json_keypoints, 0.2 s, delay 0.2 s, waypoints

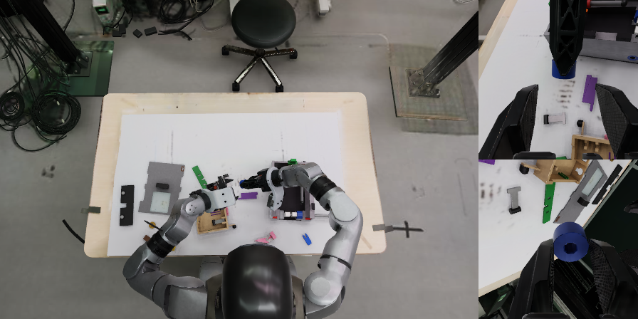R 306 8 141, 3 78 -63, -48 56 67, 25. L 280 43 166, 43 -69 -58, -90 -29 -33, 45. Camera 65 38 1115, 31 -1 -95, -1 -100 1
{"right": {"points": [302.5, -85.6, 216.3, 316.6, -5.2, 125.4, 294.9, 20.2, 155.8]}, "left": {"points": [228.0, 126.1, 235.6, 250.8, 33.8, 155.5, 309.4, 52.6, 177.0]}}

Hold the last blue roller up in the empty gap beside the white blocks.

{"right": {"points": [304.4, -84.5, 219.1, 312.4, 2.6, 136.3, 302.7, 13.9, 149.7]}, "left": {"points": [230.6, 124.0, 239.9, 253.4, 31.2, 160.0, 313.1, 50.1, 182.9]}}
